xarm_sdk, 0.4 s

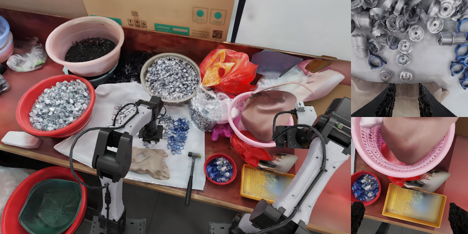R 261 -357 323, 45 0 -89, 2 -100 1, 94. L 361 125 53, -5 -3 -100, 0 -100 3, 28. Camera -83 5 947, 55 2 -84, 5 -100 0
right.set_servo_cartesian([261.2, -357.1, 322.7, 179.4, -26.9, 1.2])
right.set_gripper_position(849)
left.set_servo_cartesian([360.8, 124.8, 53.2, 178.4, 2.7, 0.2])
left.set_gripper_position(252)

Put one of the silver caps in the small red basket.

right.set_gripper_position(850)
left.set_servo_cartesian([351.9, 127.1, 16.8, 180.0, 8.2, 0.3])
left.set_gripper_position(249)
